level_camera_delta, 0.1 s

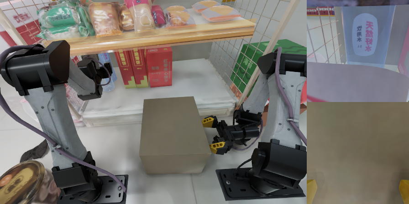R 174 492 280, -100 7 -2, 2 -1 -100, 93. L -327 325 635, -17 3 99, 99 0 17, 76. Camera 481, -7 70 71, 100 9 0

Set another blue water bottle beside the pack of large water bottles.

R496498497501502502501 L504497501500502500484
